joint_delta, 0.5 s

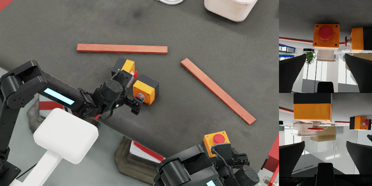R joints -34 115 47 29 -65 -39, 407 -330 102, 76 57 -30, -61 79 -3, 83. L joints -32 115 58 25 -20 -15, 462 20 97, 84 -14 -52, 13 99 -6, 84. Camera -297 -466 1350, 50 30 -81, 52 -86 0

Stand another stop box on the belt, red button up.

R500499500501504502501 L510538527509514506500
